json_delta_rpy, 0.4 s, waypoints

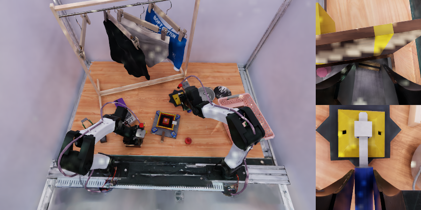R 393 -109 48, 71 23 -67, 40 -91 11, 26. L 158 164 24, -12 -71 -70, -99 16 0, 39. Camera -165 40 956, 51 2 -86, 2 -100 -1

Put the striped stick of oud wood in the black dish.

{"right": {"position": {"x": -0.2, "y": 0.1, "z": 0.0}, "rotation": {"roll": 0.0, "pitch": 0.0, "yaw": -0.1}, "grip": 0.00}, "left": {"position": {"x": 0.1, "y": 1.1, "z": 1.9}, "grip": 0.24}}
